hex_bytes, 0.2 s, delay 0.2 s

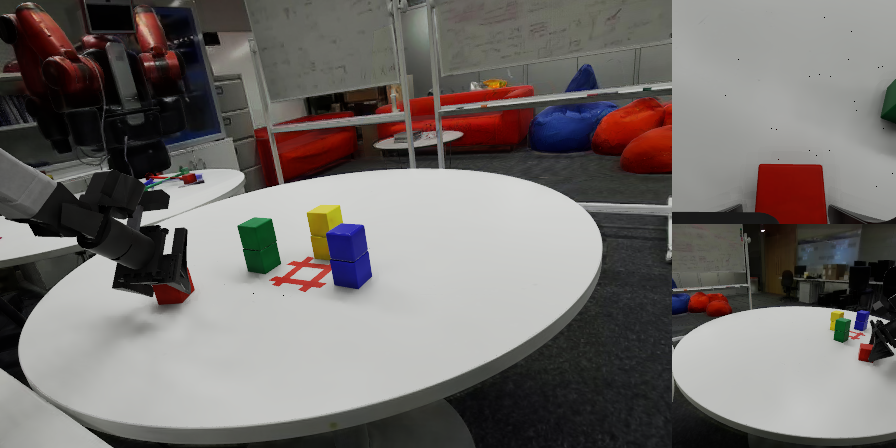R -362 305 667, 11 68 73, 99 0 -15, 74. Camera 328, -5 32 95, 99 16 0

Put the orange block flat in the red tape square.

8007FD8097F6800801001
